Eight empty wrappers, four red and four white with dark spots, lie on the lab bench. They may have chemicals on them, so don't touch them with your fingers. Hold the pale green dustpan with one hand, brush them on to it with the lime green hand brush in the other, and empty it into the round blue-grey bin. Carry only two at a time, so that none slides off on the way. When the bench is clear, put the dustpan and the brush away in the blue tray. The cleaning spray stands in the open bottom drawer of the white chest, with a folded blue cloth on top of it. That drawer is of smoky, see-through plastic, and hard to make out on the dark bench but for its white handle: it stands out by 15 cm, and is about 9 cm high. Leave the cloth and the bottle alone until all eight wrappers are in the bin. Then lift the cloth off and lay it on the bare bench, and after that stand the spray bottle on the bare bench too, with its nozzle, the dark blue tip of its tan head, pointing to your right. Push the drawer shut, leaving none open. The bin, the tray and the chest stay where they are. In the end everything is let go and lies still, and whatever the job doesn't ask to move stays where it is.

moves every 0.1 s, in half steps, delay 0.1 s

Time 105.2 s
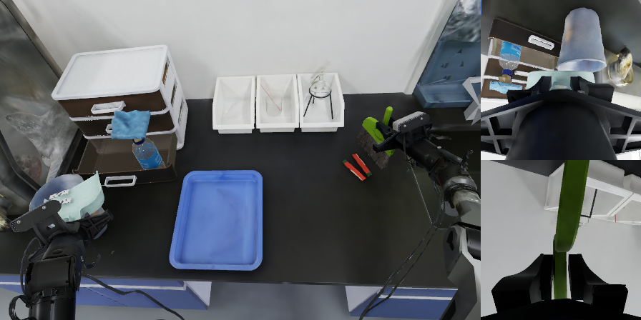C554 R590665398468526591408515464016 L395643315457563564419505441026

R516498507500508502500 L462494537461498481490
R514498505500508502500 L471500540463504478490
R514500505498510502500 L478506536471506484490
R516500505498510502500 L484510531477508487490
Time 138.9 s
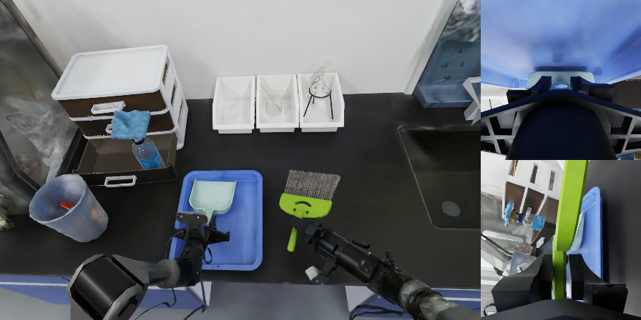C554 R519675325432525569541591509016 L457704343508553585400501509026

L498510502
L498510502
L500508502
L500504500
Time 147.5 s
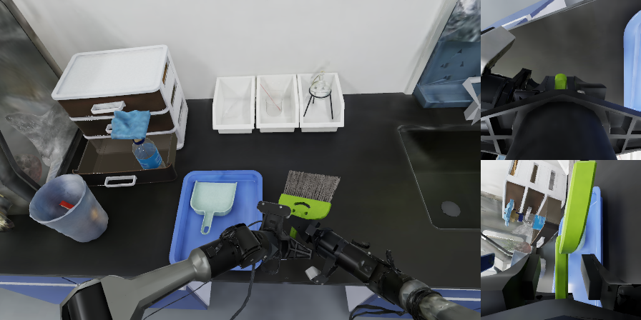C554 R519675325432525569541591509044 L517681313548582530415535540014

L502496500
L502498502
R502500498 L500498504
R509496491 L485502513502502502490
R517494485 L471506520502504504490
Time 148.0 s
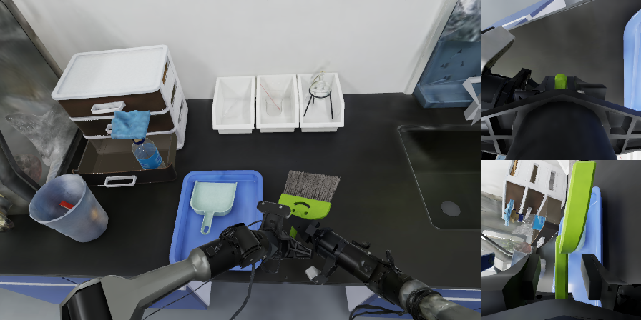C554 R519675325432525569541591509044 L516681314548582530415535540014

R526490472 L446512526507512508490
R532486466 L429516525507518512490
R524490472 L445514518507516510490
R525490482500504502500 L443512510507520512490
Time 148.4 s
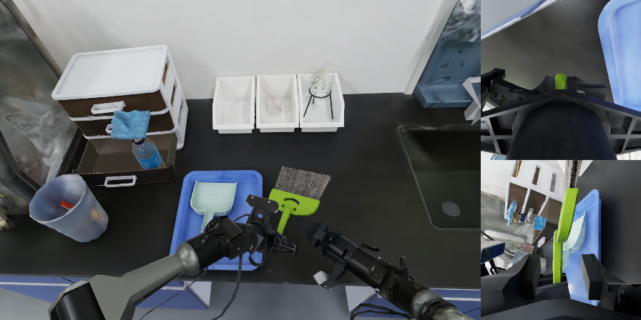C554 R523673322432524569541591510044 L508682318547583530417530546014

R531488488500508502500 L430514503507526516490
R530490492500508502500 L436516500507524516490
R532486502502510502500 L430518499507526518490
R535484512504514502500 L426520497507530518490
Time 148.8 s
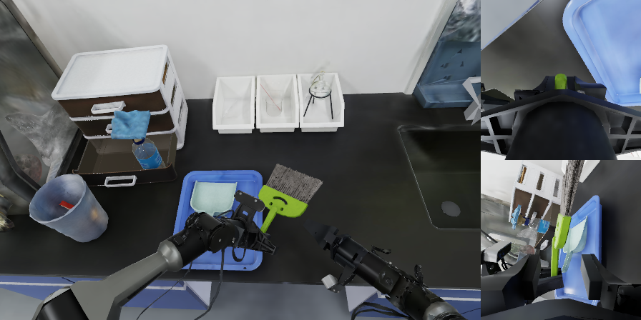C554 R528670320434521572541591511044 L497682320545584529422522559014

R531486512504514502500 L436520496503526516490
R533482518506516502500 L433520494503528516490
R540478523508520503500 L427522495503530518490
R536482522506518502500 L437522494501526516490
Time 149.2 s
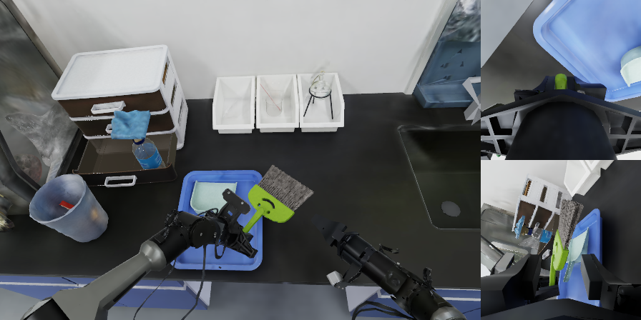C554 R532666322438517577541590513044 L486683322543586528431511571014

R536478524506518504500 L435524492501528516490
R540474525508520503500 L429524493501532516490
R534478524506516504500 L443522490499526514490
R536474524508516501500 L441524490499530514490
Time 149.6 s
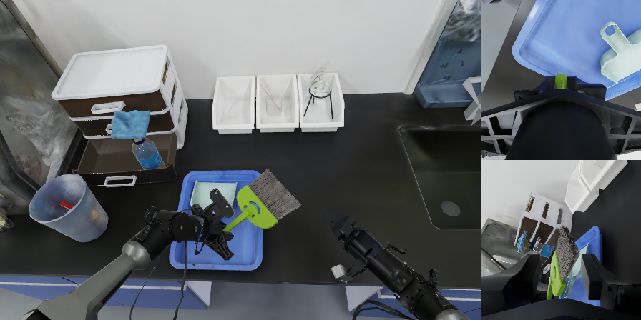C554 R537663325445513582541590513044 L473684324539588528443499582014

R536468526510518503500 L433526490499532514490
R530472522508514503500 L447526487495526512490
R525474518508512501500 L445526486495528512490
R523476517506510502500 L439528488497532512490
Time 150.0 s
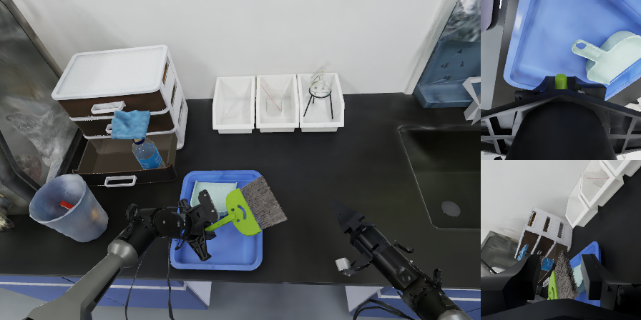C554 R542660328451509587541590514044 L462685326536589527457490590014

R517480513506508502500 L453528485495526510490
R513484511504506502500 L459530485495526508490
R509488509502506502500 L463534484492524507490
R507488508 L463536486490526507490
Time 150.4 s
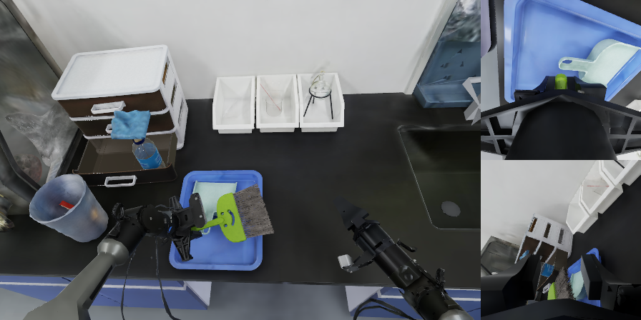C554 R544658329454507588541590514044 L451687328532591528475480595014

R505490508 L481532483488518501490
R502492506 L489536481484514499490
R500496504 L493538480484512497490
L493540480482512497490
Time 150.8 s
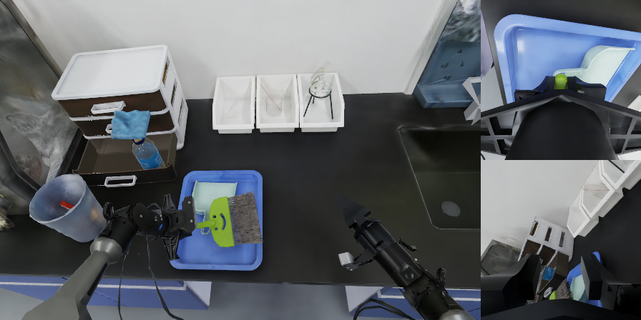C554 R545657330455506589541590514044 L447688329530591528485475596014

L495538480482510497490
L499536480484508497490
L505532480482504495490
L505532480482504495490
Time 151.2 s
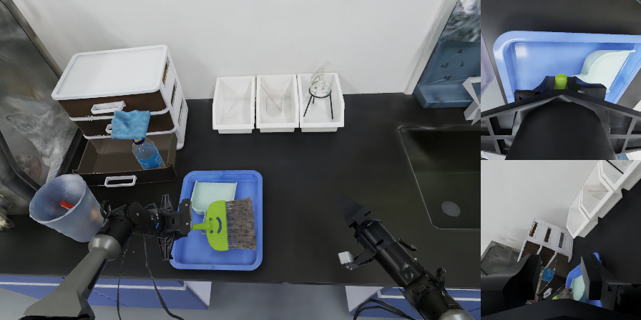C554 R545657331456506589541590514044 L443690330529592527493474596014

L503534482484504495490
L503534482484506495490
L507532482484504493490
L511530479481500491490
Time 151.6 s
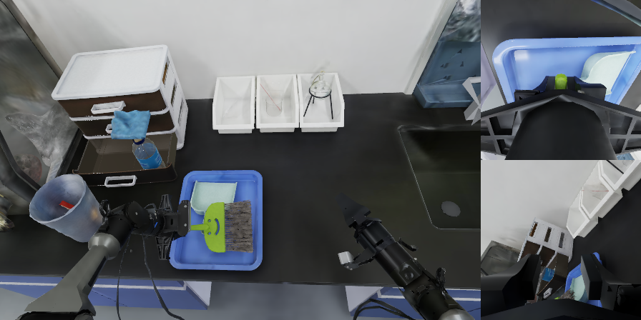C554 R545657331456506589541590514044 L442692330529592527498473596014

L515526477481498491490
L515526477481496491490
L515526477481496491490
L515526477481498491490
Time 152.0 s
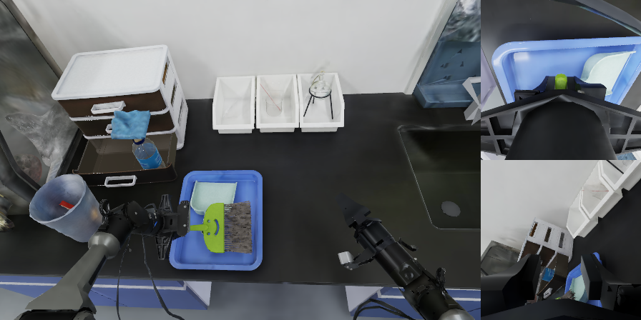C554 R545657331456506589541590514044 L442692331529592526497473596014

L513520479484498493490
L511512483488498495490
L507506488492498497490
L503502492
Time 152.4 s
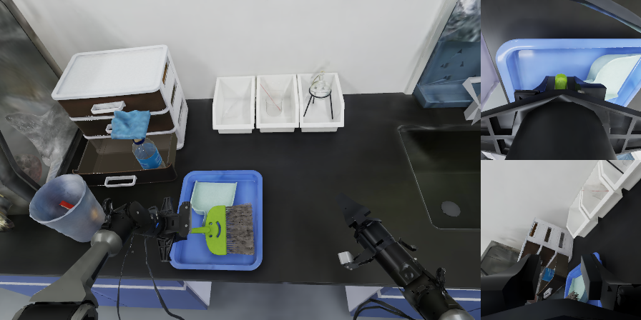C554 R545657331456506589541590514044 L443695329531593521495479598014

L502502496
hold
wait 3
L502510500496502500490
L504520500492502501490
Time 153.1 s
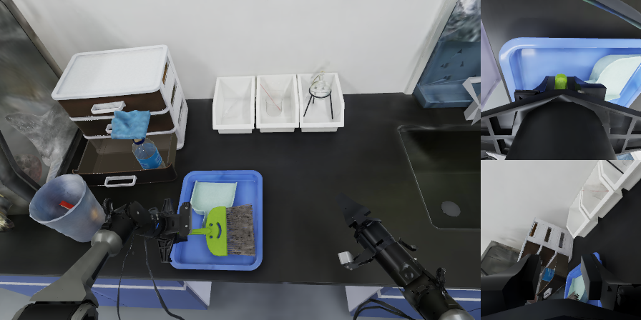C554 R545657331456506589541590514044 L443695328531593520495481598014

L506536500486504499490
L508544499482504499490
L506530504490504501490
L506524506492504501490
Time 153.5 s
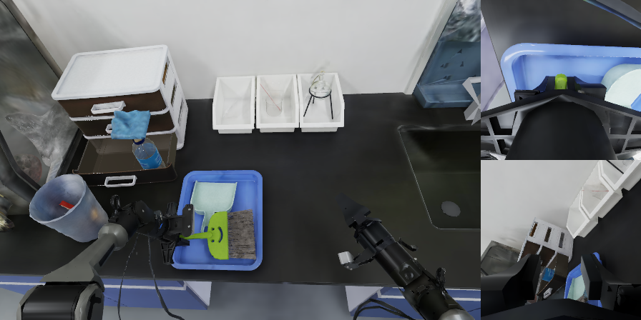C554 R545657331456506589541590514044 L443703327532594510494491599014

L504522506492504501490
L503516508494504500490
L503514508496504500490
L502514506496504500490
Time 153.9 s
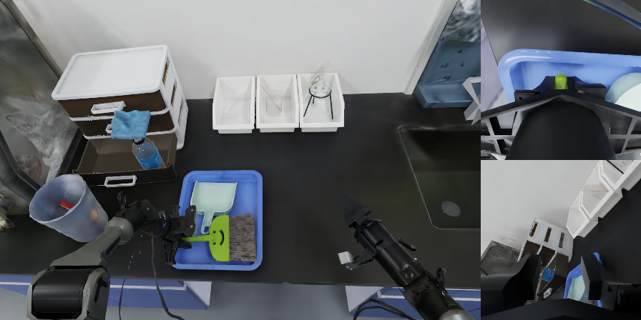C554 R545657331456506589541590514044 L444707327532595505494497600014

L502512506
L500510506498504500490
L501510508498504500490
L501508508498504500490
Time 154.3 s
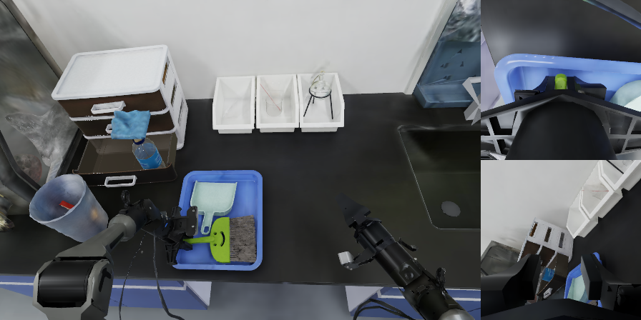C554 R545657331456506589541590514044 L444710327532595501494501600014

L501508508498504500490
L498506506
L498502504
hold
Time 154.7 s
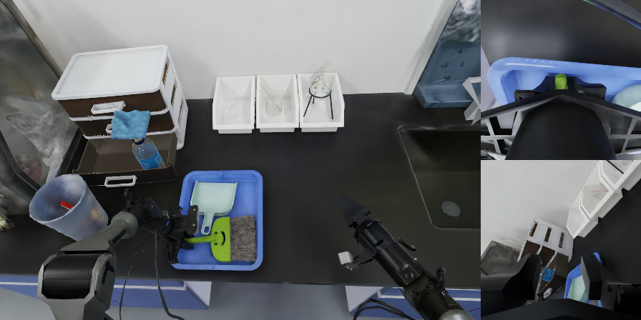C554 R545657331456506589541590514044 L444711328532595500494502600014

hold
hold
L500502502500504502537
L500502500498502502537
L498502500498502502528
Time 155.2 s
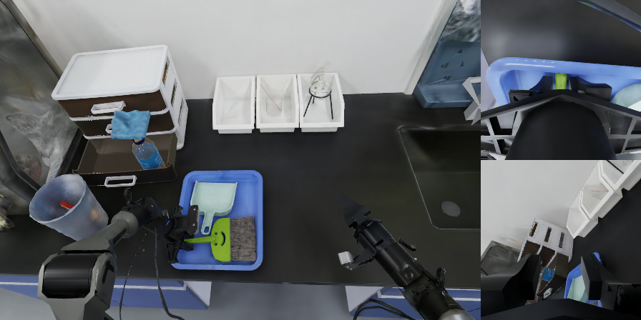C554 R545657331456506589541590514044 L444711328532595500494502600032

L498502498498502502508
L498502496
L498502496
L498502496
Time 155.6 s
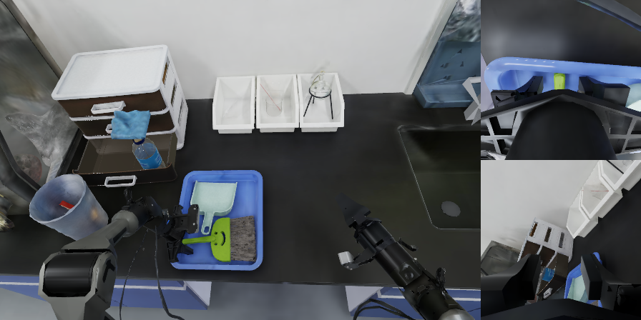C554 R545657331456506589541590514044 L444711329532595500495502600050

L500498496500500500500
L500492496502500500500
L500476498508500499500
L500458498514500501500
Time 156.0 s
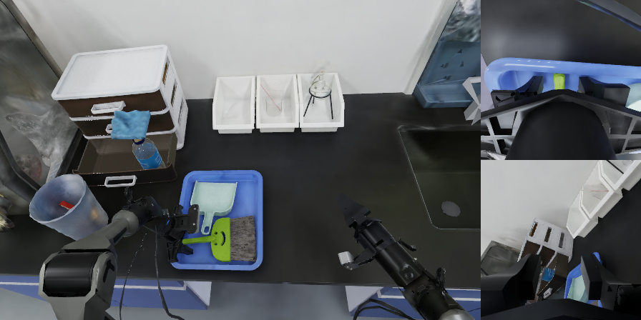C554 R545657331456506589541590514044 L444711328532595500496501600050

L500432506526498502500
L499416514536496504500
L496410526543494507500
L491408539547490509500
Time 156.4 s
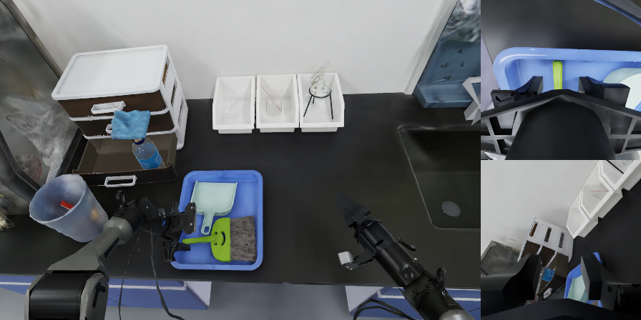C554 R545657331456506589541590514044 L443702329530595512495489599050

L483412549549488513500
L478416556553486513500
L472422558553484513500
L468424560555484514500
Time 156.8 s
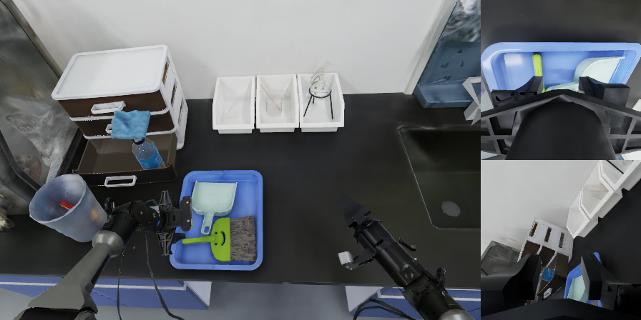C554 R545657331456506589541590514044 L441690335523591534492467594050

L462424563557484514500
L460424565559486514500
L456422567561486514500
L454420567563486514500
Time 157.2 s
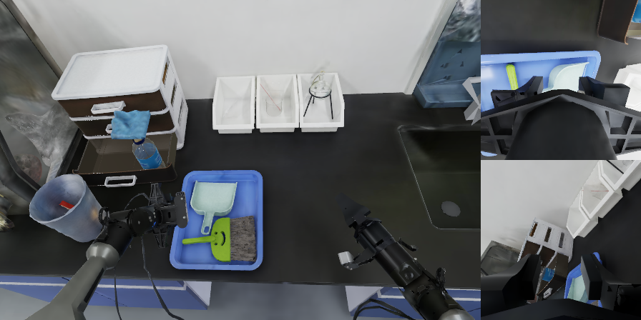C554 R545657331456506589541590514044 L434682342511581557490443582050

L450414567567488514500
L448408568569490513500
L442400568571490513500
L440394566571492513500
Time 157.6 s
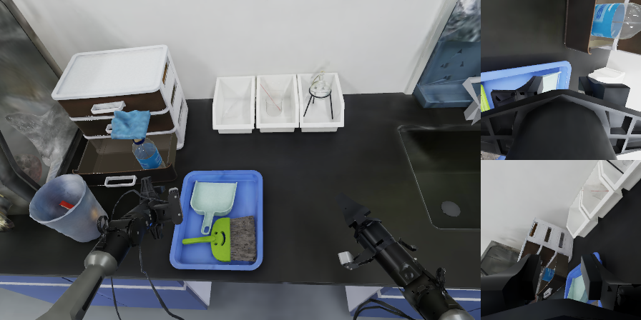C554 R545657331456506589541590514044 L429677349504567574490427567050

L438388562573496515500
L440386558573500513500
L443386554573504509500
L447384550573506507500
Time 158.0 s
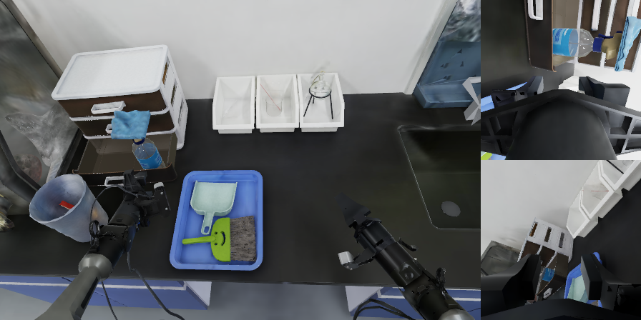C554 R545657331456506589541590514044 L416667357495542591495409542050

L455388541569508508500
L462390533565510506500
L475402522552510505500
L485412515544510503500
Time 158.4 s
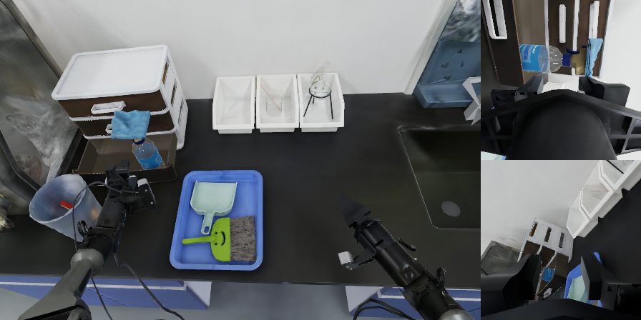C554 R545657331456506589541590514044 L407660362495521598498402521050

L497420510536508502500
L505424508534508502500
L509424507532506500500
L508426505530506500500
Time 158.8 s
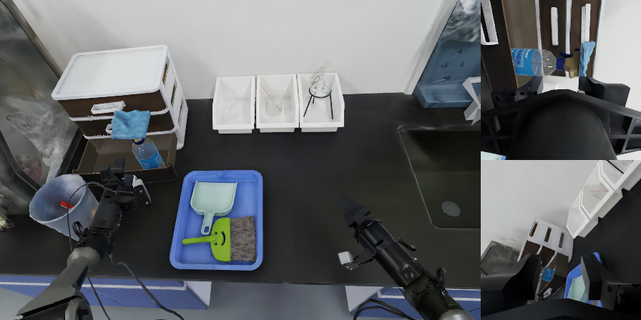C554 R545657331456506589541590514044 L406659363497518598499402517050

L506428506528506500500
L506428506528506500500
L508436503526504500500
L508450501520504501500
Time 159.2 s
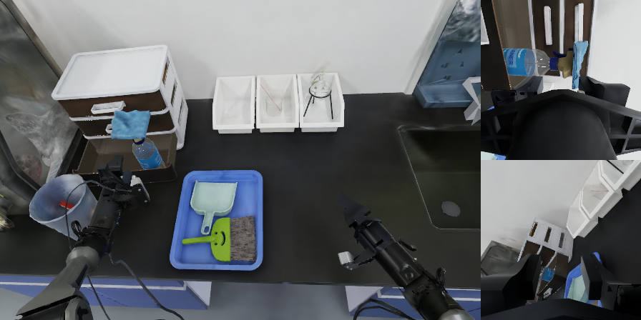C554 R545657331456506589541590514044 L406655364498512599499401512050

L506462500514502501500
L504474500510502501500
L502486498
L500494498
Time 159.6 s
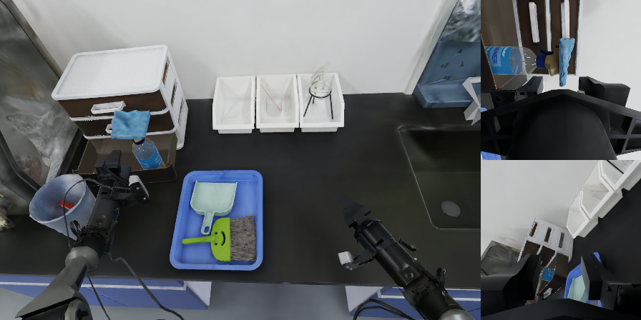C554 R545657331456506589541590514044 L407651364499506600499400506050

L500500498
hold
hold
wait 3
L499502514498500500535
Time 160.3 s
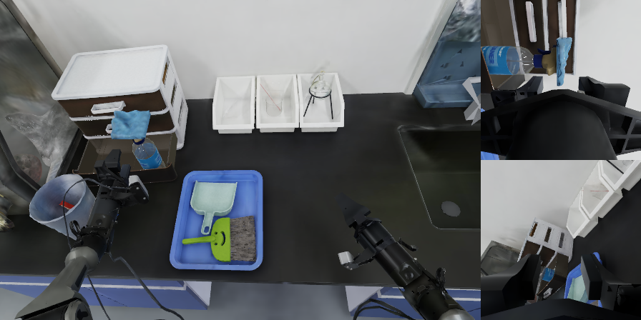C554 R545657331456506589541590514044 L407650364499505600499400505050

L498502528498500500535
L496500556498498500520
L497506576
L501510570
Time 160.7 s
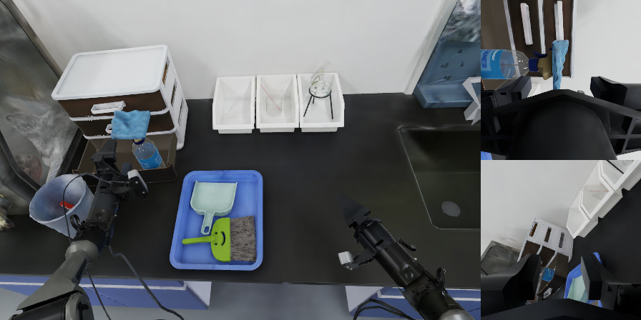C554 R545657331456506589541590514044 L405649369498504600499400504084

L502510564
L504508556
L503506550
L505504542
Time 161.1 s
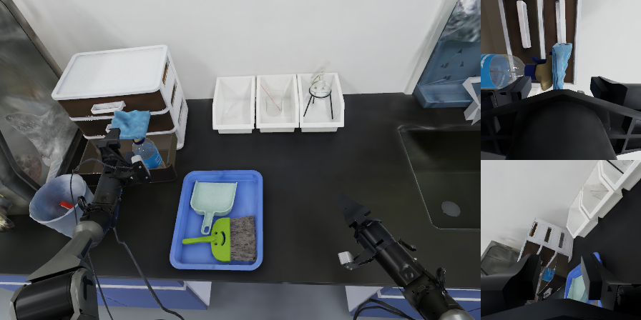C554 R545657331456506589541590514044 L404650380497505600499400505084

L506502536
L508500528
L507498522
L507498522
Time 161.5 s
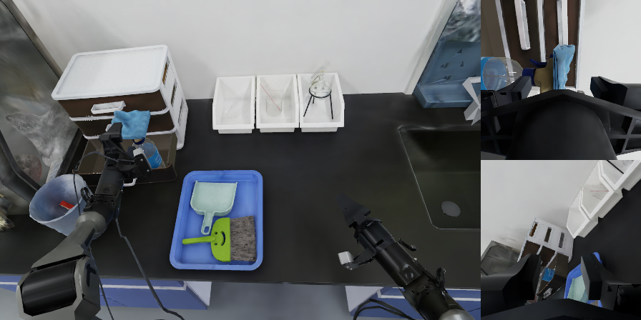C554 R545657331456506589541590514044 L404651385497506600499400506084

L507498522
L509496521
L509496519
L509496513
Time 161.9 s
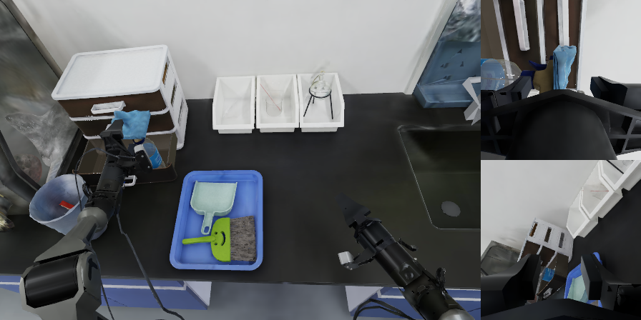C554 R545657331456506589541590514044 L404651388497506600499400506084

L509496507
L508494503
L510494503
L508494501
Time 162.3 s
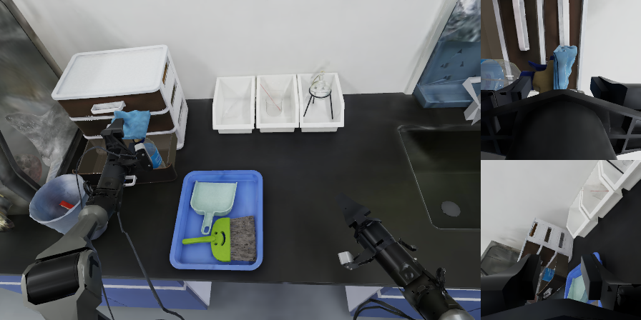C554 R545657331456506589541590514044 L404651388497506600499400506084

L506496502
L502496500
hold
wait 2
L502498500502500500460
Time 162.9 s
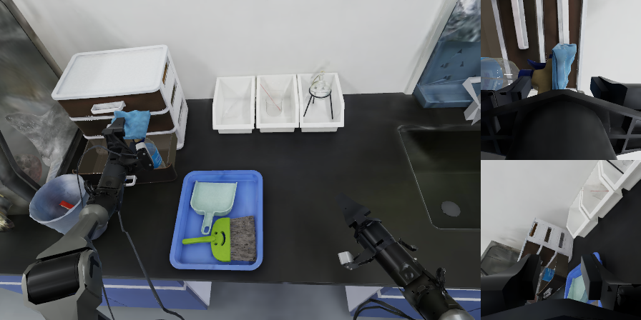C554 R545657331456506589541590514044 L405651389498506600499400506084

L502498500502500500460
L502498500500500500460
L500492498502500500460
L502482498506500500464
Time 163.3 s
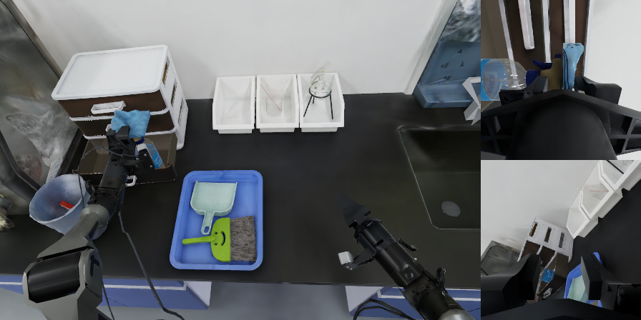C554 R545657331456506589541590514044 L405654389497510599499400510030

L502478498508500499471
L502480498508500499473
L502482498506500500473
L502484498506500500473
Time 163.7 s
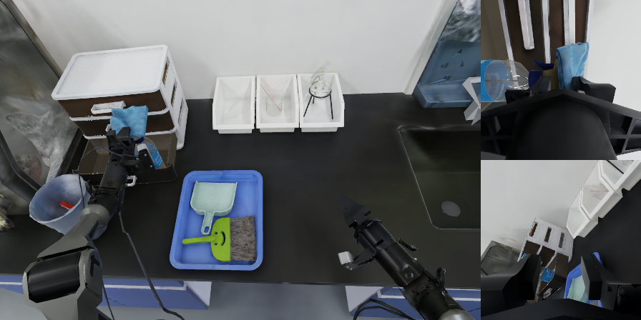C554 R545657331456506589541590514044 L405653389497509600499400509028

L500488498
L500488500
L500492500
L500496500
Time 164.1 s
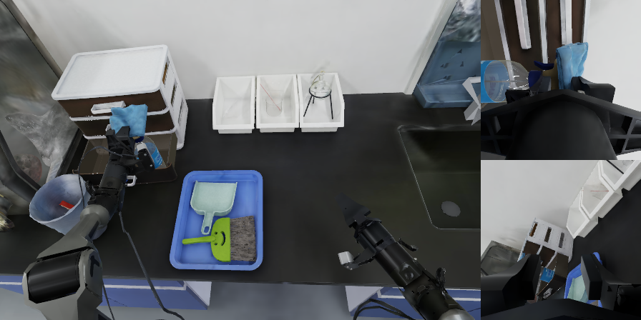C554 R545657331456506589541590514044 L405652389497507600499400507027

hold
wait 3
L500492498
L502484496
L501472486498502500490
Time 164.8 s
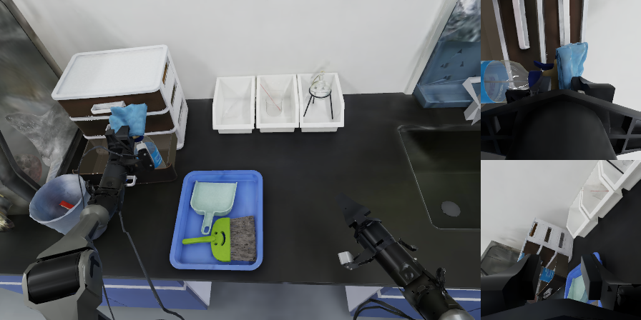C554 R545657331456506589541590514044 L405651388497506600499400506027

L502464476
L503466452492500501490
L502476434488496501490
L498498442486496499490
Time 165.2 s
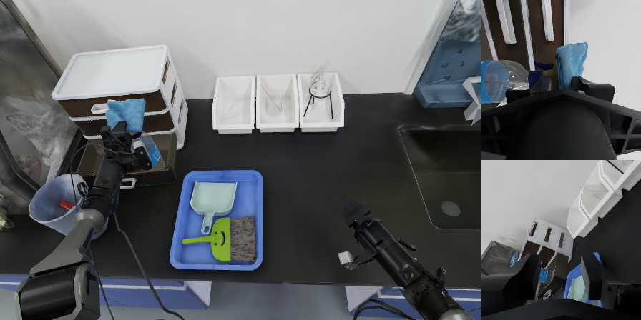C554 R545657331456506589541590514044 L408640382499504600501400504027

L494526438480494499490
L491546430478494499490
L491560420472492498490
L489582427468490496478
